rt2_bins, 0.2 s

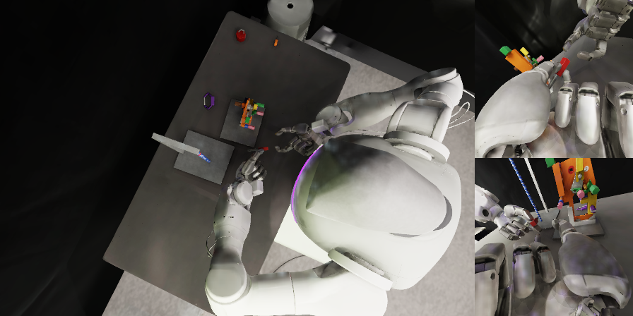R 276 -105 111, 85 49 18, 39 -83 40, 39, tips -55 -62 201, -52 -109 201, -29 -70 100, -9 -76 95, 8 -85 85. L 318 -44 110, -23 -96 14, -12 -11 -99, 11, tips -42 87 190, -40 104 190, -23 78 97, -4 79 90, 17 85 83. Camera 347 107 1089, 4 -9 -100, -90 -44 0

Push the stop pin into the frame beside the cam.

0 126 131 128 134 130 130 143 128 128 128 128 128 128 128 128 128 128 128 128 128 128 128 129 126 128 127 119 124 255 128 128 128 128 128 128 128 128 128 128 128 128 128 128 128
